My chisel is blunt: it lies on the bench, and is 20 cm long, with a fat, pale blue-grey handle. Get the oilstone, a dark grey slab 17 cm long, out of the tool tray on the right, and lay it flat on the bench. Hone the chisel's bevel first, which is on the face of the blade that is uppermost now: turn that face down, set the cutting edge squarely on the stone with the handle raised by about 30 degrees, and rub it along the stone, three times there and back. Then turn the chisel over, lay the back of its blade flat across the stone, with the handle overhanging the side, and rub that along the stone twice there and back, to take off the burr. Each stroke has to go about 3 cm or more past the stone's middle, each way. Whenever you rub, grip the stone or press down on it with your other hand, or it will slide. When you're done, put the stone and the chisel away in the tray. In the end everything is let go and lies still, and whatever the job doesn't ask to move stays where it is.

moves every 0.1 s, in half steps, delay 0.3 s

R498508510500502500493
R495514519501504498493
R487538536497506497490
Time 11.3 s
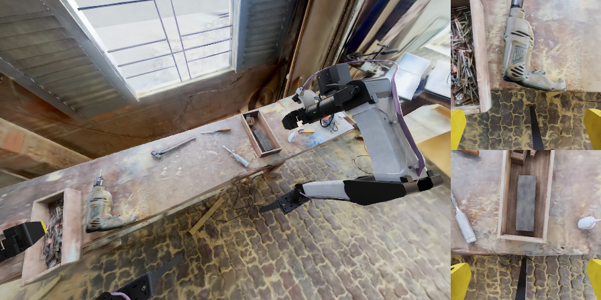C560 R577607350481588543591500541094 L363608245481589542591500542094

R481562546493506495493
R483556539493506497500
R485558541493506495493
R483556541493506495493
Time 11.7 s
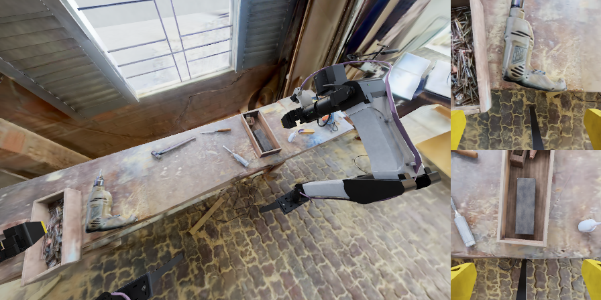C560 R575610352481588543591500540084 L363608245481589542591500542094

R478570543491506495500
R484556532491506495500
R486558533491506495493
R483558534491506495493
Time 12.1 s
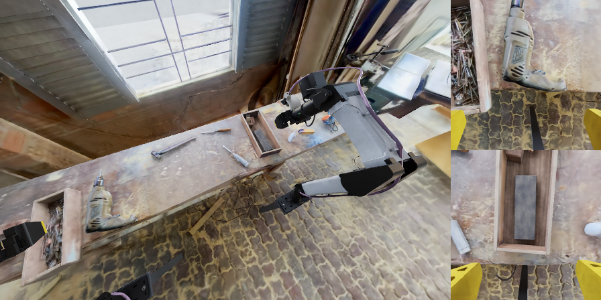C560 R572620358484591538592500539076 L363608245481589542591500542094

R480576537488504493500
R484562526488504493500
R486562527488504493500
R485562529489504494500
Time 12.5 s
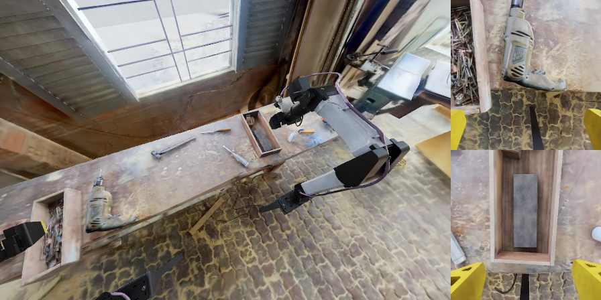C560 R570630364487593533593500537070 L363608245481589542591500542094

R480574535488504493500
R485558524489504494500
R485560524489502494500
R485554524491502495500
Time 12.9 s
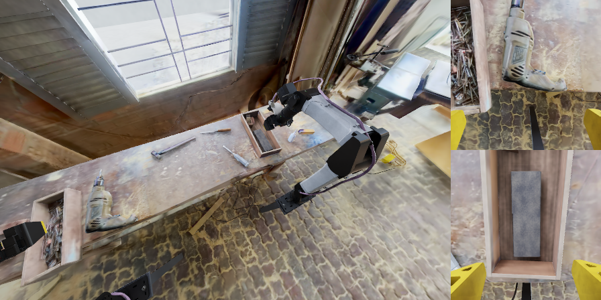C560 R567640369490596527593500536070 L363608245481589542591500542094

R484560526491502495500
R486558520493502495500
R489542517
R493532512
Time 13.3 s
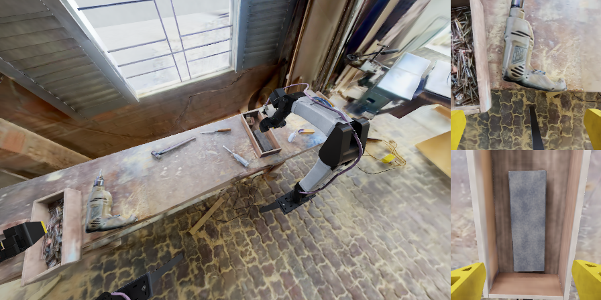C560 R565651373492598520594500535070 L363608245481589542591500542094

R496534505497500497500
R499534497493500495500
R502532490491500495500
R503530486491500495500
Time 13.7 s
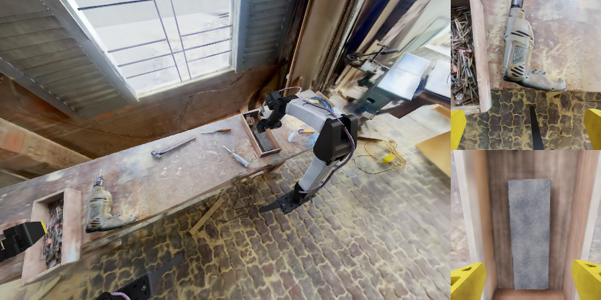C560 R563657376492598520594500534070 L363608245481589542591500542094

R504530482491500495500
R504532482491500495500
R503532480491500495500
R504528482491500495500
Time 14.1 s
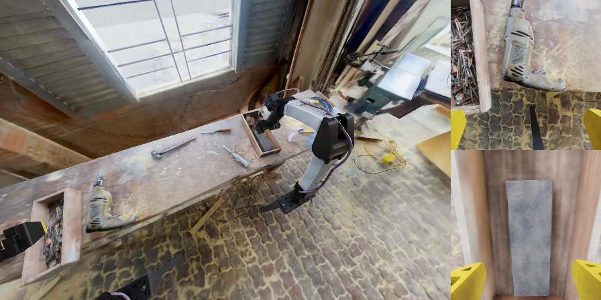C560 R563659377493598519594500534070 L363608245481589542591500542094

R503522486493500495500
R502516488493500495500
R502516488493500495500
R503516486493500495500
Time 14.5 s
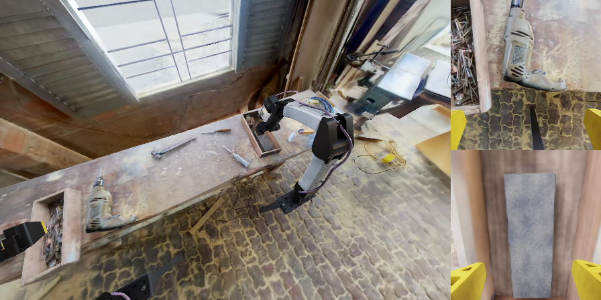C560 R563662376493598518594500534070 L363608245481589542591500542094

R503516486493500495500
R502514488493500495500
R503510491
R503504493
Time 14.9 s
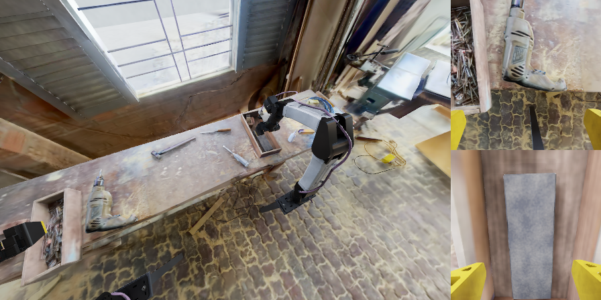C560 R563663376493598518594500534070 L363608245481589542591500542094

R502500494
R501498496
R501498496
hold
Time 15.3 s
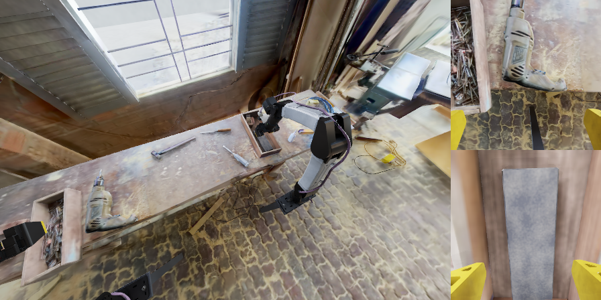C560 R563664375495599516594499534070 L363608245481589542591500542094

hold
hold
hold
R499504502
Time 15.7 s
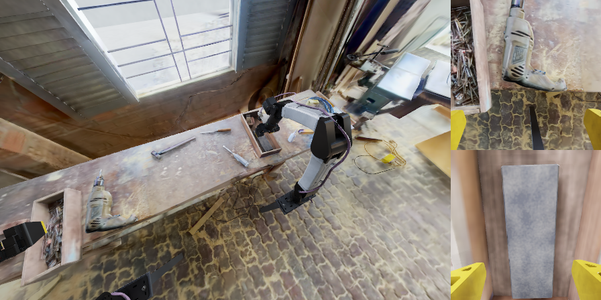C560 R563664374495599515594499534070 L363608245481589542591500542094

R500510500
R502524501
R502536501
R502542505
R501544509
R501540513506500502500
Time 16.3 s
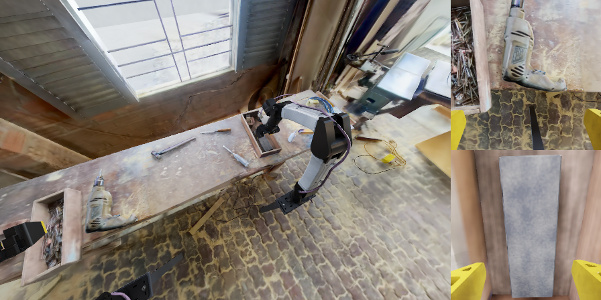C560 R564666373496599513594499534070 L363608245481589542591500542094

R500534517506500502500
R499528519507500503500
R498526516505500504500
R498522512
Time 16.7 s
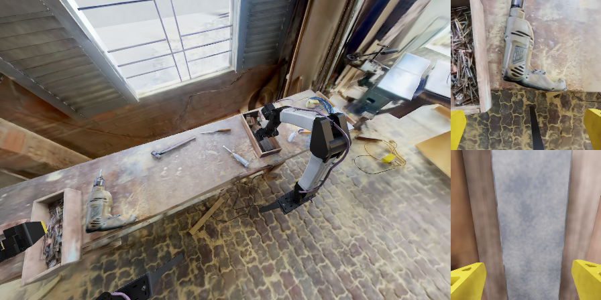C560 R564673371496599513594499534070 L363608245481589542591500542094

R498524510
R497526507
R499526508
R500528506
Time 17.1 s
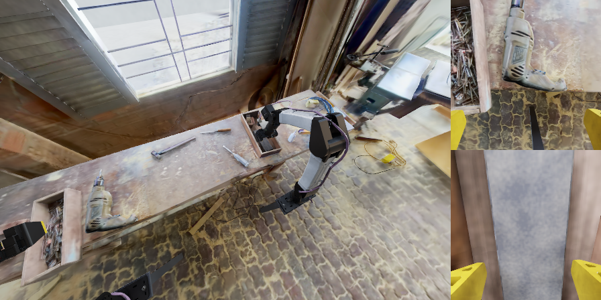C560 R564675373496599514594499534069 L363608245481589542591500542094

R500532506
R499528504
R499524504
R501520503
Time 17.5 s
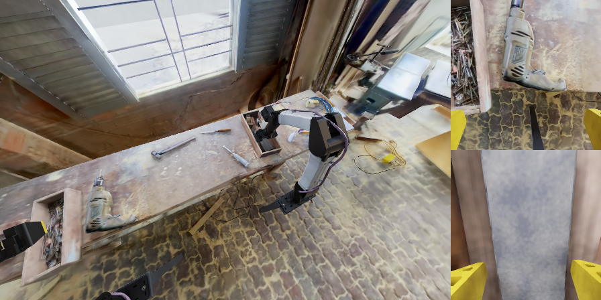C560 R564677373496599515594499533068 L363608245481589542591500542094

R501518503
R501518503
R499518502
R499518502500496500460
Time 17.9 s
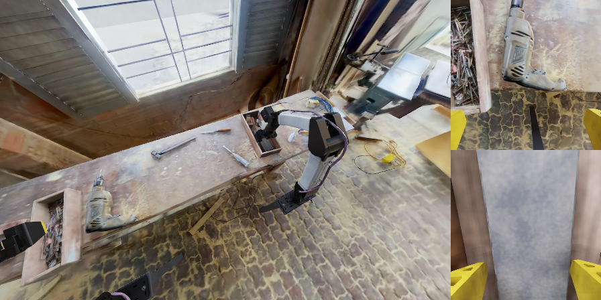C560 R564678373496599516594499533068 L363608245481589542591500542094

R499516502500496500460
R498508499499498502460
R500508500499498502460
R500508500499498502460
R500500500500500500490
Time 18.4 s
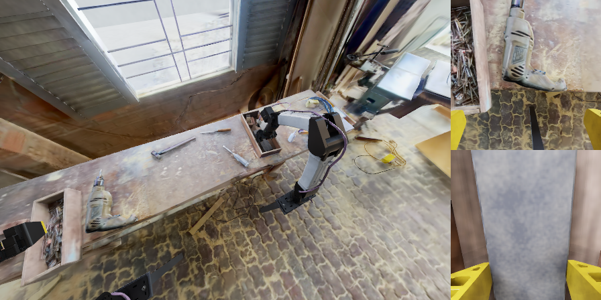C560 R564678374496599516594498533058 L363608245481589542591500542094

hold
R500498500
R503496499
R501494498
R501492498
R501492498
R501490496
R501488496
R501488498
R499472504504500501490
R497456509507500503490
R500440504504500501490
R503424497502500501490
R504394495
R501368503506500502490
R488348510515496506490
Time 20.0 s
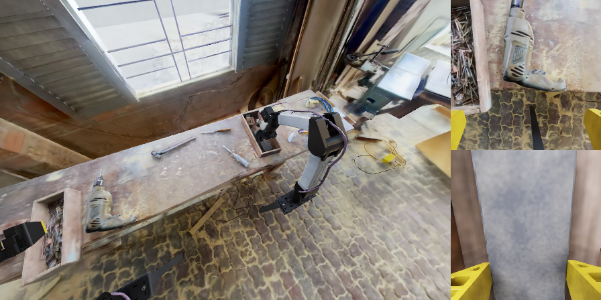C560 R565678373497599514594498533058 L363608245481589542591500542094

R478338513521492508490
R454354498524480511490
R432376481522470510490
R443404481518474509490
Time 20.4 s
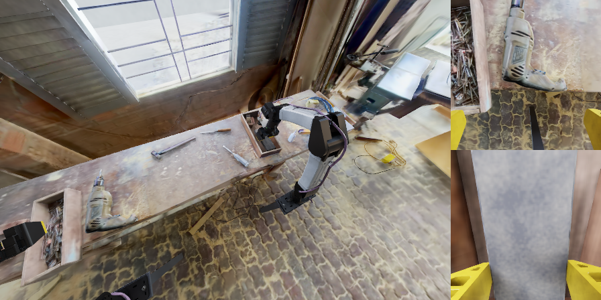C560 R565669372499600509594498534058 L363608245481589542591500542094

R438422477516472508490
R436428478519472511490
R428428475521470512490
R418430467521466512490
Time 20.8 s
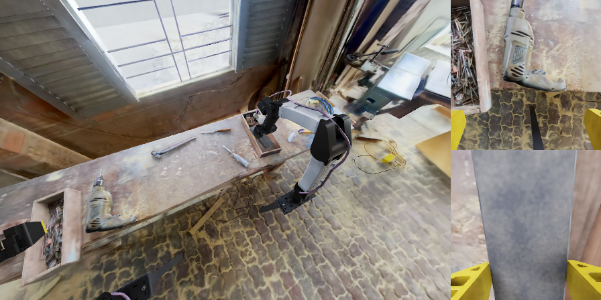C560 R556660368496599511589498546058 L363608245481589542591500542094

R418434461519464511490
R425440461517466513490
R425442459515466512490
R423442461514464514490
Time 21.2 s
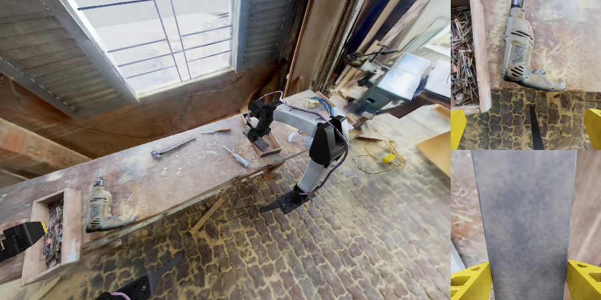C560 R546659362494599511580498559058 L363608245481589542591500542094

R421442460514466514490
R417442460513464516490
R414442462513464516490
R415444466513466516490
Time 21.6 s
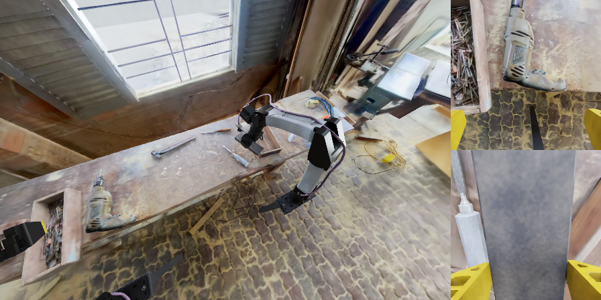C560 R535659354492599510568498573058 L363608245481589542591500542094

R409448468513468518490
R407456468511468517490
R406464467509468516490
R404468466509470516490
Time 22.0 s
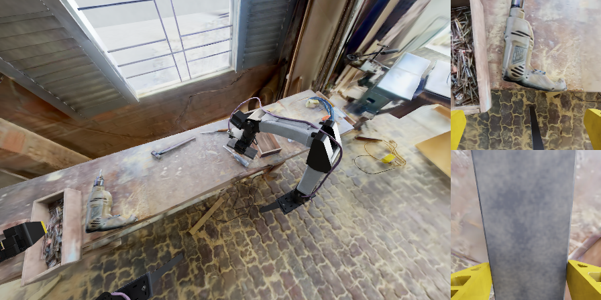C560 R524658345490599510553497585058 L363608245481589542591500542094

R402468466508470518490
R400470465508472518490
R420464481508480520490
R419466478508480520490
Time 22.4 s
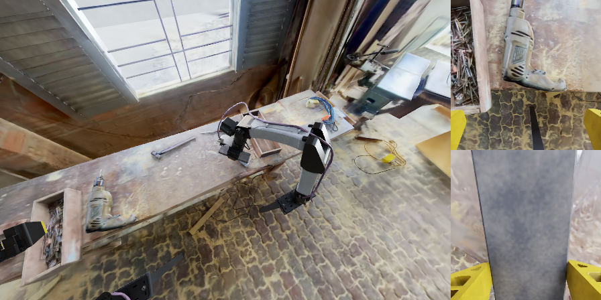C560 R513660337489599507538497592058 L363608245481589542591500542094

R417466476506478519490
R405470469506476517490
R419466472506480517490
R418468467506478517490
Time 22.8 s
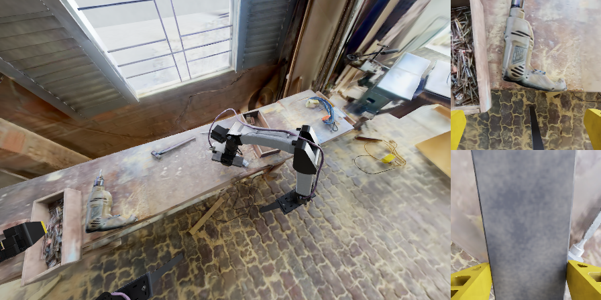C560 R503664331488599505527498596058 L362608245481589542591500542094

R420468468504478517490
R408470466504476517490
R423468471504480517490
R425470466503480516490
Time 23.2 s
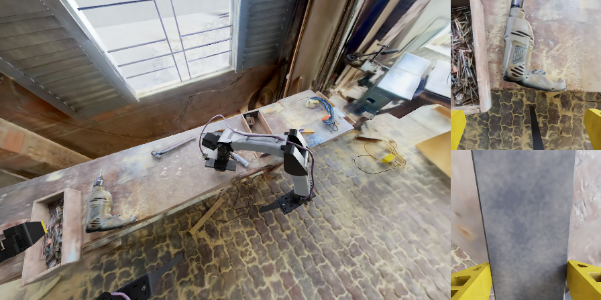C560 R494667325487599504515498599058 L362608245481589542591500542094

R423472465503478516490
R416470469504480518490
R418476469503480520490
R427480473503484520490
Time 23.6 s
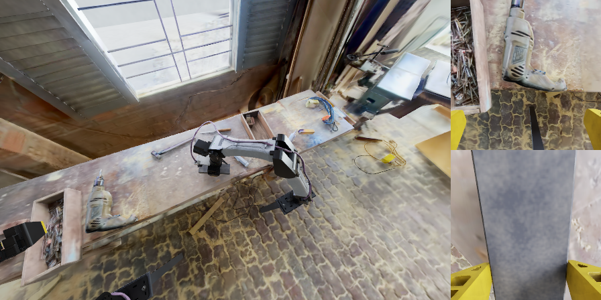C560 R484671319487599503504498600058 L362608245481589542591500542094

R442470485501490520490
R450468496503494520490
R456466503502498522490
R463466503503498520490
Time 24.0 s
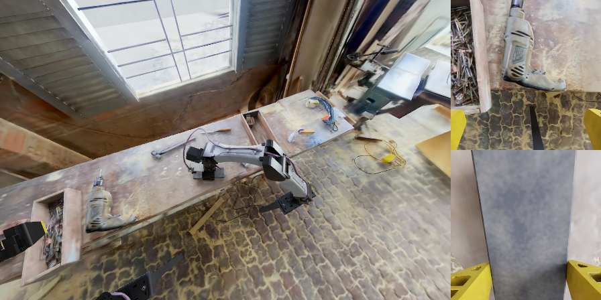C560 R477676314486599502495497600058 L362608245481589542591500542094

R468472501502498518490
R479478499500498511490
R486482497499498508490
R488482498499498508490
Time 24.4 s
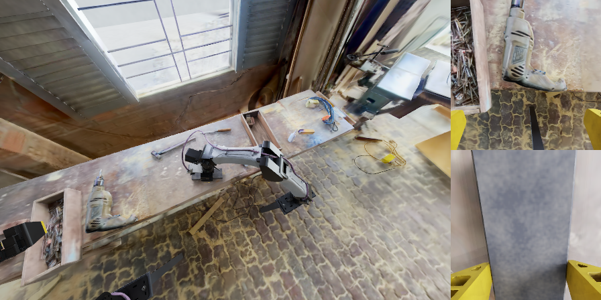C560 R474678314484599502494497600058 L362608245481589542591500542094

R489482496500498506490
R493484497498498506490
R495488496499500504490
R496490494
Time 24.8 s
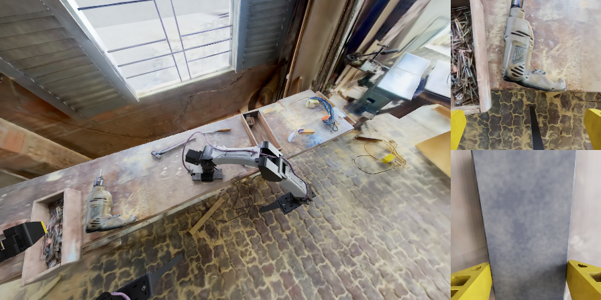C560 R475680313485599502494497600058 L362608245481589542591500542094

R495490496
R495490496
R495490496
R496490494
R496490494
R495490496
R495490496
R495490496
R495490496
R495490496499498504514
R495490496499498504514
R495490496499500502513
R496486499
R497486501
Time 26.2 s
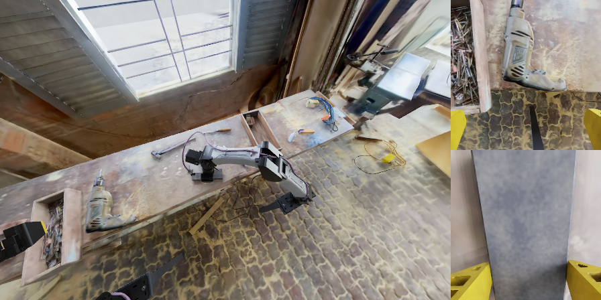C560 R474681313485599502494498600064 L362608245481589542591500542094

R497486503
R501480503500500500500
R506472502499500497500
R512456502499502497500
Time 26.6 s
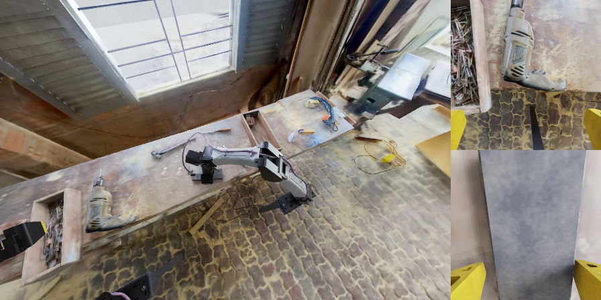C560 R474681312485599501494498600070 L362608245481589542591500542094

R516444504500506496500
R529436515500514496496
R536428529499524497500
R559438543499536497493
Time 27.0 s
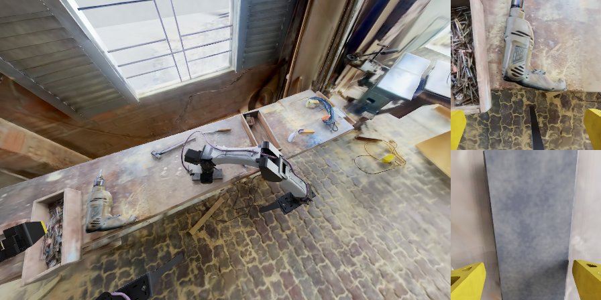C560 R474678312485599501494498600070 L362608245481589542591500542094

R575454558498544495500
R570476552498540493500
R576492548498538489500
R579502545497538486500
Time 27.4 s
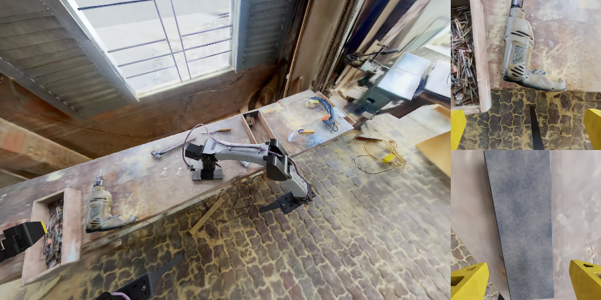C560 R478668315484599501503499600064 L362608245481589542591500542094

R579502540497536486500
R581494545498538489494
R586490551498542489494
R583490546498538489500
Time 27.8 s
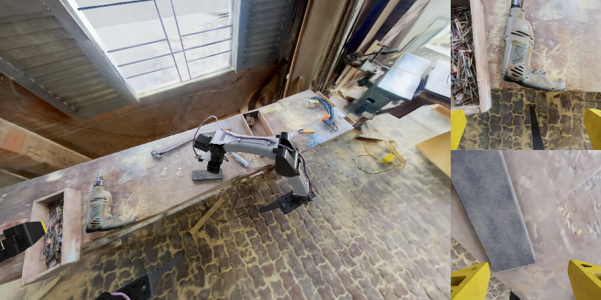C560 R488666322488599501522501598063 L362608245481589542591500542094

R583492546499540487500
R588494546499540487500
R583496542499536487500
R584498544499536487500
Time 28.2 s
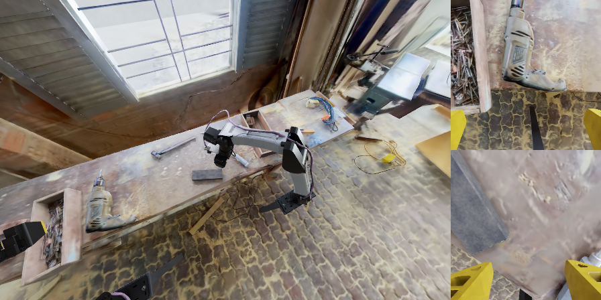C560 R499665330491600501540503592058 L362608245481589542591500542094

R576498543499534487500
R571502537499530487500
R555502525500522489500
R547510517500516489500
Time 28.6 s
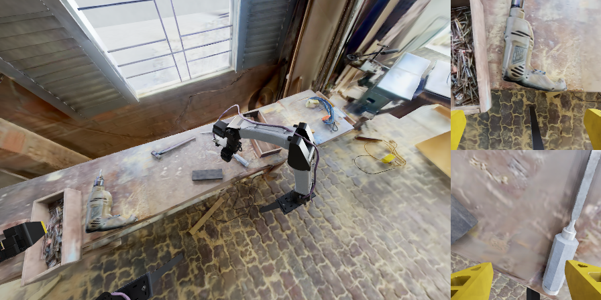C560 R509663337494600501555503583058 L362608245481589542591500542094

R541514515501514492500
R539518517501512492500
R534516517503512493500
R526514516504510495500
